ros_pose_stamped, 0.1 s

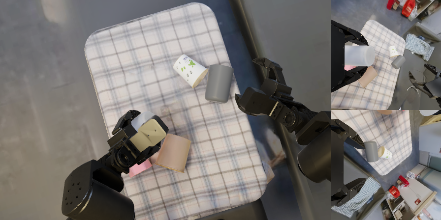R 470 -211 147, 65 22 -73, 67 -62 41, 94. L 419 76 175, 30 -38 -87, -92 -37 -15, 69. Camera 363 41 1169, 8 -2 -100, -30 -95 0
right_pose: {position: {x: 0.4702, y: -0.2109, z: 0.1474}, orientation: {x: 0.822, y: 0.434, z: 0.364, w: 0.059}}
right_gripper: {position: 0.0944}
left_pose: {position: {x: 0.4186, y: 0.0759, z: 0.1747}, orientation: {x: 0.792, y: -0.556, z: 0.242, w: 0.072}}
left_gripper: {position: 0.0689}

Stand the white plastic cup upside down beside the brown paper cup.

right_pose: {position: {x: 0.4693, y: -0.2045, z: 0.1406}, orientation: {x: 0.791, y: 0.507, z: 0.332, w: 0.078}}
left_pose: {position: {x: 0.3866, y: 0.0626, z: 0.1805}, orientation: {x: 0.779, y: -0.532, z: 0.307, w: 0.127}}
left_gripper: {position: 0.0637}
